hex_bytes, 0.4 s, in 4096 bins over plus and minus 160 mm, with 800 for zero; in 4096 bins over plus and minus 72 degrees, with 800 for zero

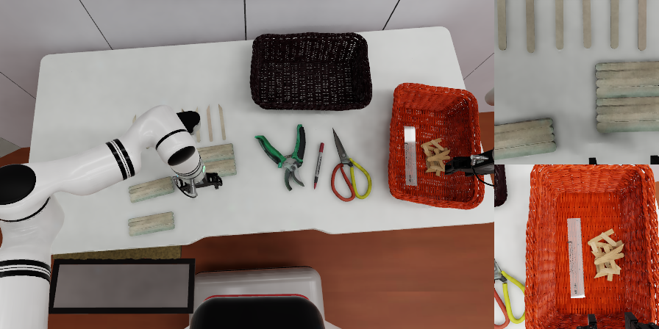R 433 693 189, 1 100 9, 99 0 -10, 35. L -126 813 184, 0 100 -1, 99 0 15, 61. Camera 853, -2 96 28, 100 2 0

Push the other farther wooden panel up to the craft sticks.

80080080080080080073774C35D7F7800808792000
